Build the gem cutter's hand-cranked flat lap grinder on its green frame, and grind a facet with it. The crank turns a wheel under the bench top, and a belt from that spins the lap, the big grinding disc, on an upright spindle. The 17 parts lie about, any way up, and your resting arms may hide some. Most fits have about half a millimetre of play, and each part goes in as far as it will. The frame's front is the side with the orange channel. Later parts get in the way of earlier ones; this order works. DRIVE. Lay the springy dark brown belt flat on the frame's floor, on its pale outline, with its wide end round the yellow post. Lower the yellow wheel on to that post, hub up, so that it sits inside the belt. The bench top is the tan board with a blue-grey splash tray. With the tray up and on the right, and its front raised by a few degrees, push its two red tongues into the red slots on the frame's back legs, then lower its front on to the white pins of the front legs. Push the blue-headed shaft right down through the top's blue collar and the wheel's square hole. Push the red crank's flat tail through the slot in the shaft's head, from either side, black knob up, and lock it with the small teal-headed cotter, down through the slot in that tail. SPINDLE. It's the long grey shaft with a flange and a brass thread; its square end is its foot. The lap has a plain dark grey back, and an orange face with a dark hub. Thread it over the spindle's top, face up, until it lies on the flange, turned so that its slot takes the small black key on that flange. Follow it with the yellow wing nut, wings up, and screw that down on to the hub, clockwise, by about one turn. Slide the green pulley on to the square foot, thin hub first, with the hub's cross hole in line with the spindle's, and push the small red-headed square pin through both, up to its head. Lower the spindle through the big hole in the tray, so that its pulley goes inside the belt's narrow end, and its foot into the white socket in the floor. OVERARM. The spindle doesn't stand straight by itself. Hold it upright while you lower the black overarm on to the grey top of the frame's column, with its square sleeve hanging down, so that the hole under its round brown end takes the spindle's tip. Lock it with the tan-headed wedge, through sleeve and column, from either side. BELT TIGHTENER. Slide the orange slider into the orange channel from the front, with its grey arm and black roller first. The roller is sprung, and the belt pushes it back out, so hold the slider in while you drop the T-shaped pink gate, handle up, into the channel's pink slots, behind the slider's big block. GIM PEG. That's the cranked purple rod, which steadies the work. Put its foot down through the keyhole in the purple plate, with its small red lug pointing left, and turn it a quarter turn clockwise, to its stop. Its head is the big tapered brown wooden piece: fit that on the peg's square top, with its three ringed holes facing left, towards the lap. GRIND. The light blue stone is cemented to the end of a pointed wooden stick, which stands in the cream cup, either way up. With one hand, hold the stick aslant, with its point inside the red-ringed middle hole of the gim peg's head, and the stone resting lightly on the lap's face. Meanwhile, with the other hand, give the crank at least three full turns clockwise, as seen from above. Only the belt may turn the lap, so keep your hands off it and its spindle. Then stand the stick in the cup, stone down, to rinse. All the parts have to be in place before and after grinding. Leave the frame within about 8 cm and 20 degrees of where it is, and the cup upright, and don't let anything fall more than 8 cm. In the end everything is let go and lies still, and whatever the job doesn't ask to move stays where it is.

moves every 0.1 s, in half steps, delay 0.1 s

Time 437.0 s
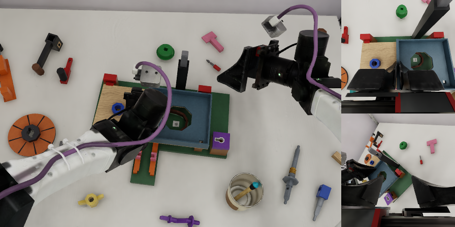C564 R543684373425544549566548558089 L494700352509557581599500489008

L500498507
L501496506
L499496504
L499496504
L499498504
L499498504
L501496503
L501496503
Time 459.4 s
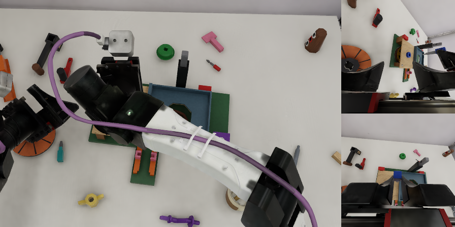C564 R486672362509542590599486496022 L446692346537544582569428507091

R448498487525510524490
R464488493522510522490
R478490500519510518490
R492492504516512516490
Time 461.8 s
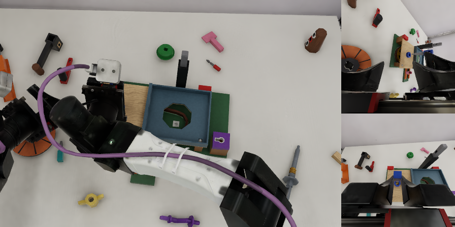C564 R477680359509531595600498492022 L446692346537544582569428507091

hold
R500496500
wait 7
R499504497
R499508497
R501514496
R501516496
R501516496
R501512496
R499508497
R499508497
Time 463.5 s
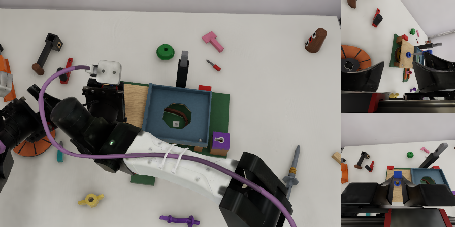C564 R477681359509531595600498492022 L446692346537544582569428507091

R499508497
R499504497
hold
hold
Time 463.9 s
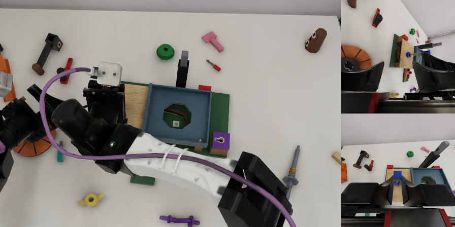C564 R477682359509532594600498492022 L446692346537544582569428507091

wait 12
R500504500
R500510500
R500510500
R499514502
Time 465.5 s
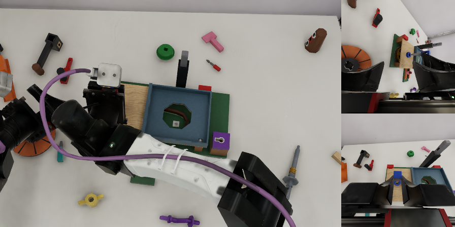C564 R477683359508532594600498492022 L446692346537544582569428507091

R499516502
R499518502
R499522502
R497522501
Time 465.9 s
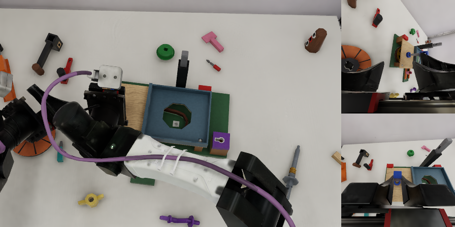C564 R477684359508532595600498492022 L446692346537544582569428507091

R496522502
R498526503
R496530502
R499534502
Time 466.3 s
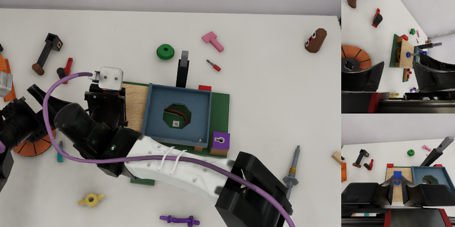C564 R477685359508531595600499492022 L446692346537544582569428507091

R499536502
R499540502
R496538502
R496540502
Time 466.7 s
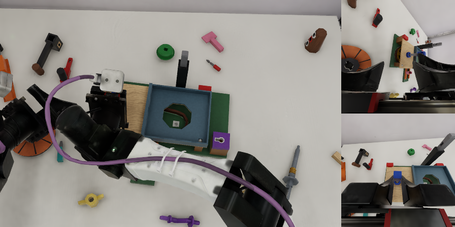C564 R477687358508531595600500492022 L446692346537544582569428507091

R496544502
R498548503496500495490
R498552503494500494490
R496556502494500494490
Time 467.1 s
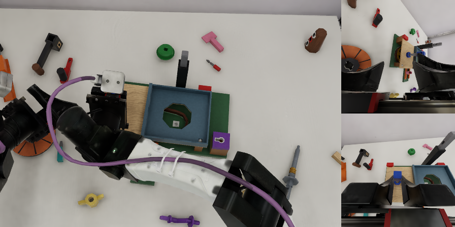C564 R477687358507531595600501492022 L446692346537544582569428507091

R498558503496500492490
R499564502496500492490
R499570502497500491490
R499572502495500489490
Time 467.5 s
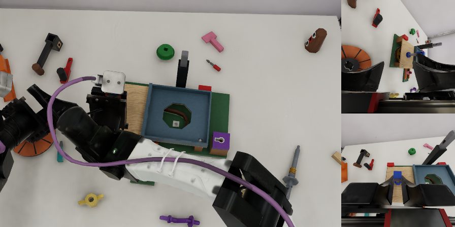C564 R477688358507530595600503492022 L446692346537544582569428507091

R499574502495500489490
R498578503495500489490
R496580502495498489490
R496580502493498488490
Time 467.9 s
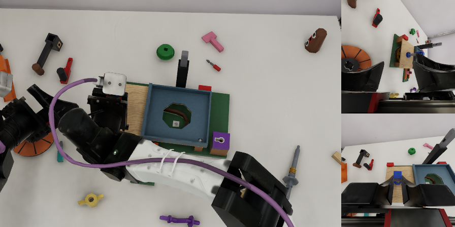C564 R477689358507530595600503491022 L446692346537544582569428507091

R496578502493498488490
R496570502493498488490
R496564502494498491490
R496562502494498491490
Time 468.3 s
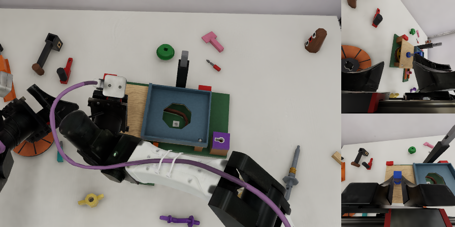C564 R477691358507530595600503491022 L446692346537544582569428507091

R496562502494498491490
R496558502494498491490
R499544502496498492490
R500522500
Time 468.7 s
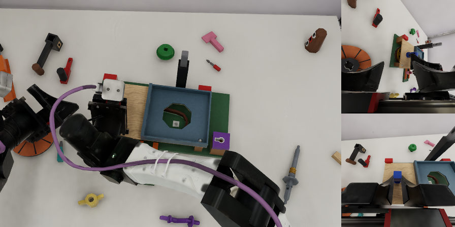C564 R477697359508531595600499492022 L446692346537544582569428507091

R500506500
R500506500
R500506500
R500504500498500499524
R500504500498500499524
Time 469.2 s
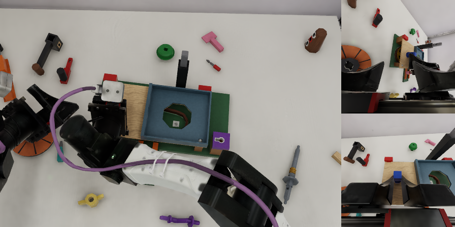C564 R477698359508531595600499492022 L446692346537544582569428507091

R500504500498500499522
R504498501
R507492500
R507488500
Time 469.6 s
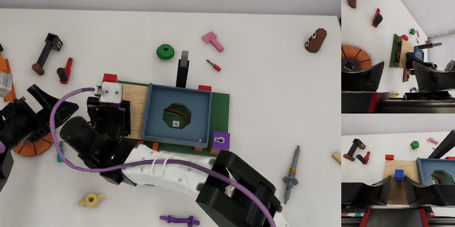C564 R476700358506533594600499494043 L446692346537544582569428507091

R509490501
R507488497
R508488496
R505488496
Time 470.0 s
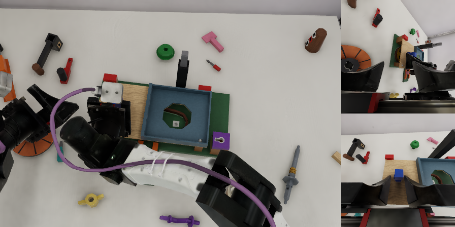C564 R476700358507533594600498494043 L446692346537544582569428507091

R505486496
R504486498
R504486498
R504484498
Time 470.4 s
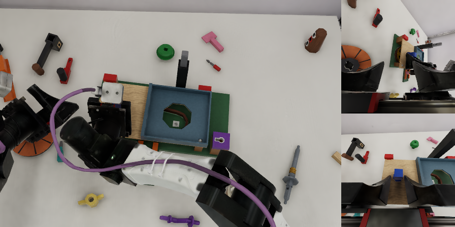C564 R476700358507533594600498493043 L446692346537544582569428507091

R504486498
R501486498
R499488497
R498488499
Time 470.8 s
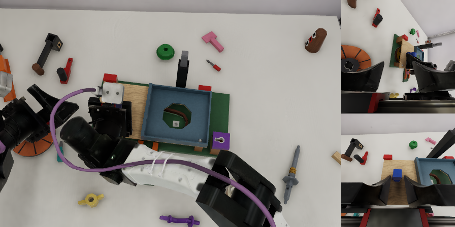C564 R477700358509533594600497492043 L446692346537544582569428507091

R497488498
R497490498
R498490499
R498490499
R499490502
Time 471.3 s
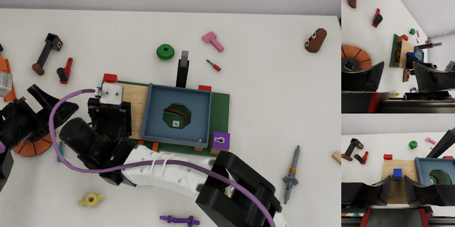C564 R477700358509532594600497492043 L446692346537544582569428507091

R499490502
R499490502
R499490502
R499492502
R499496502
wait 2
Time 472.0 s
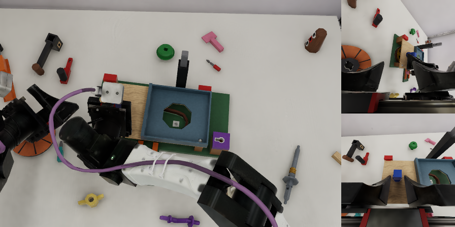C564 R477699358508532594600498492043 L446692346537544582569428507091

hold
R498496484 L496492528495502511500
R497494469 L489482555489504519500
R496490456 L487474578487506527500
R503464452500502500500 L482486582481508535500
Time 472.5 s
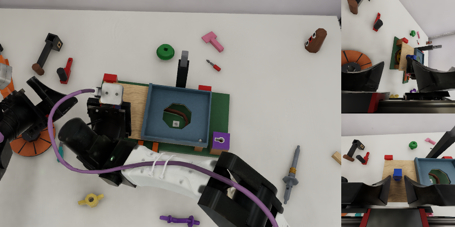C564 R476697355507532594600499493043 L444688354535546582573432507091

R514444454499506497500 L486510568475510541500
R523442465499508497500 L488528550472510539500
R539440502499514497500 L487538537471510536500
R547444534501516498500 L487540527471510536500
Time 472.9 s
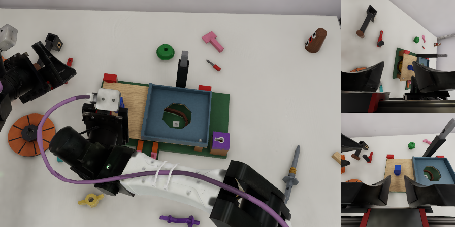C564 R476690349508533594600499492043 L442686367531555578582443508091

R556450557499518497500 L487534530472512534500
R553464557499516497500 L493528522477510530500
R559470566499518497500 L493530517477512530500
R558476568499516497500 L494534513477514530500
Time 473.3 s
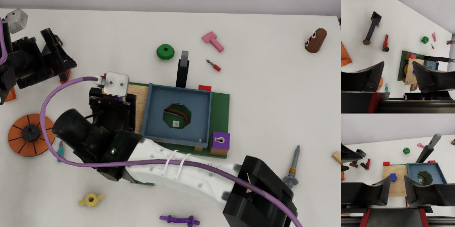C564 R482683355514533593599499485043 L440688374526565571589455509091

R558476572499516497500 L493532522476516532500
R548480561499512497500 L496530514478514529500
R530488542499506497500 L496538514473516533460
R511500519 L493544514469520539460
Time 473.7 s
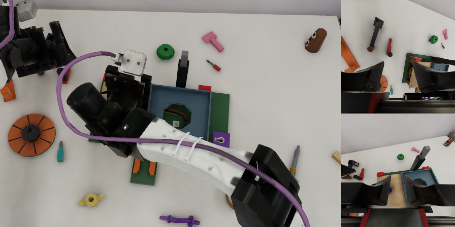C564 R492679366523532592597500476043 L438692380521574564595468506081

R500504507 L491550521467526543462
R493504503 L492556512464526543489
R493504503 L492556490466524537493
R493504503 L493548478469520532500
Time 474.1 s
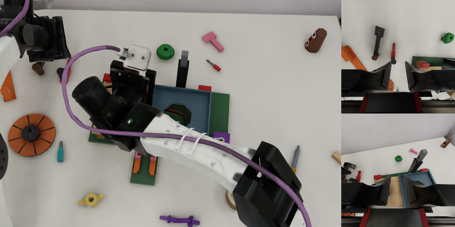C564 R492679366524532592597498476043 L437696388514581556598483500043

R493504503 L493538474473518525500
R493504503 L494530479478514522500
R496502502 L497528483481514518500
R497504501 L499528483482512517500
